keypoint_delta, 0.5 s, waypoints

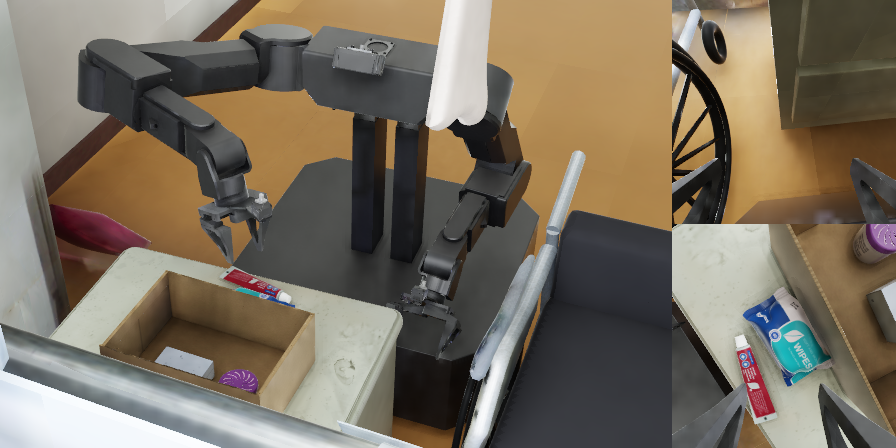R -155 1098 1364, 19 94 -29, -78 -4 -62, 56. L 154 1428 1477, -34 65 -69, -90 0 44, 99. Base. Camera 1230, 0 61 79, 100 0 0

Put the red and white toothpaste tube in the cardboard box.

R511547538499501526538500502 B500500500
